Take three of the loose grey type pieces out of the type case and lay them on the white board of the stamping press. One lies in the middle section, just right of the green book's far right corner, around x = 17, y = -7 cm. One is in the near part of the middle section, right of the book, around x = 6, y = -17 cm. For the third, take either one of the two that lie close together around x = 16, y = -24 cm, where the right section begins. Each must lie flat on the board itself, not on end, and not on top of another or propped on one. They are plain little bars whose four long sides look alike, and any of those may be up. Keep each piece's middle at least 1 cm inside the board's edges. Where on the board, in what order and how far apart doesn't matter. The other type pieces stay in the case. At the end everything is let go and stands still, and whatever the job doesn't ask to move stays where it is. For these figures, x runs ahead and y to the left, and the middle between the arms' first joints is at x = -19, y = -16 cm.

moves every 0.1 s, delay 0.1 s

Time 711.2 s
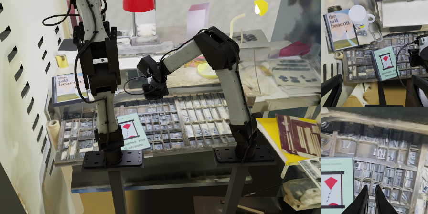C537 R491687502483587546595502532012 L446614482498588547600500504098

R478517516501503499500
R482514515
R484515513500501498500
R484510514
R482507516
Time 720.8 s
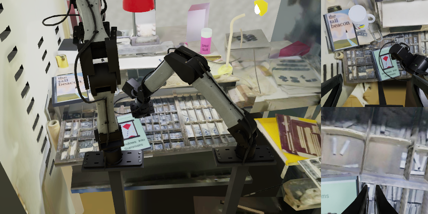C537 R478715508488588547596498528010 L446614482498588547600500504098

R518520491495499496500
R518520490494499495500
R507500497497500498500
R496481503501500501500
R498474507500501504500
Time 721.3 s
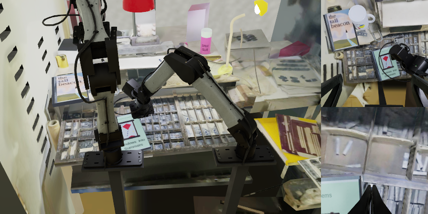C537 R477715508486587548596499529003 L446614482498588547600500504098

R502468510498501506500
R500465509498502508500
R498462510498503511500
R494459510499503512500
R491459510499503513500
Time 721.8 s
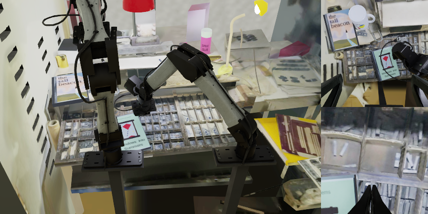C537 R479712509486588545596502526003 L446614482498588547600500504098

R492465511498502513509
R494470512498501512509
R497481507498501508505
R497486502499501506500
R497489499500501504500
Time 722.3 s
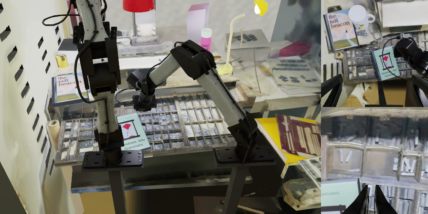C537 R479708510481588543597510523012 L446614482498588547600500504098

R497491499500501503500
R497491500500501503500
R498492501
R499495499501501502500
R499496499
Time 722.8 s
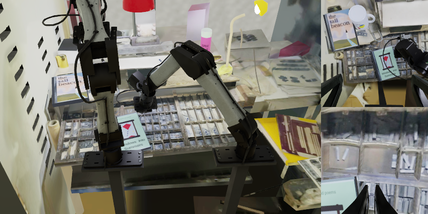C537 R480710510481588543597510522012 L446614482498588547600500504098

R498496499500501501500
R497495500
R497494500
R497494501
R497494501
